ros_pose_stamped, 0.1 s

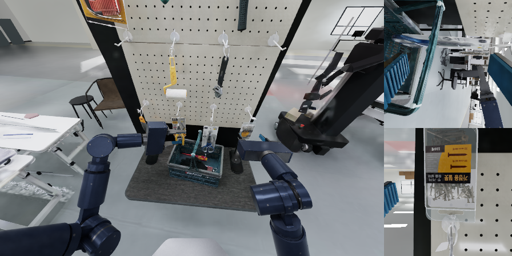R 559 -272 333, 95 -7 -30, 7 100 0, 92. L 577 51 307, 39 -88 -28, 7 -28 96, 64. Base. Head 0 40. Camera 147 -1 727, 77 0 -64, 0 -100 1
right_pose: {position: {x: 0.5588, y: -0.2724, z: 0.3333}, orientation: {x: 0.028, y: 0.805, z: -0.023, w: 0.592}}
right_gripper: {position: 0.0919}
left_pose: {position: {x: 0.5769, y: 0.0506, z: 0.3067}, orientation: {x: 0.787, y: 0.145, z: 0.138, w: 0.584}}
left_gripper: {position: 0.0642}
base: {forward: 0.0000, left: 0.0000, turn_left: 0.000}
head: {pan: 0.000, tilt: 0.698}

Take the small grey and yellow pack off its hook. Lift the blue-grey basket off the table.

right_pose: {position: {x: 0.5763, y: -0.2783, z: 0.3399}, orientation: {x: 0.020, y: 0.793, z: -0.016, w: 0.609}}
right_gripper: {position: 0.0908}
left_pose: {position: {x: 0.5871, y: 0.0260, z: 0.2783}, orientation: {x: 0.753, y: 0.103, z: 0.119, w: 0.639}}
head: {pan: 0.000, tilt: 0.697}
